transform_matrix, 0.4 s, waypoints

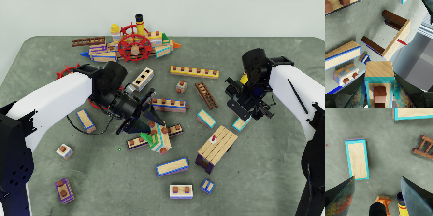R 443 -263 77, 22 0 -98, 72 67 16, 57. L 327 6 141, -25 -80 -55, 29 -60 75, 31. Camera -7 -8 715, 57 0 -82, 1 -100 0
right matrix: -0.658 0.720 0.221 0.443 0.738 0.674 0.002 -0.263 -0.148 0.165 -0.975 0.077; gripper: 0.057
left matrix: 0.925 0.286 -0.250 0.327 -0.031 -0.600 -0.800 0.006 -0.379 0.747 -0.546 0.141; gripper: 0.031

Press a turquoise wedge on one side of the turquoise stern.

right matrix: -0.711 0.698 0.086 0.422 0.692 0.717 -0.084 -0.280 -0.120 -0.001 -0.993 0.060
left matrix: 0.924 0.287 -0.251 0.326 -0.031 -0.600 -0.799 0.006 -0.380 0.746 -0.546 0.141; gripper: 0.000
